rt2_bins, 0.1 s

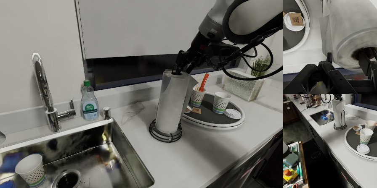R 623 147 319, 48 6 -87, 0 100 7, 50. Camera 172 538 475, 82 -37 -43, -39 -92 5

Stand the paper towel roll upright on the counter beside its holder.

0 128 130 128 124 128 129 148
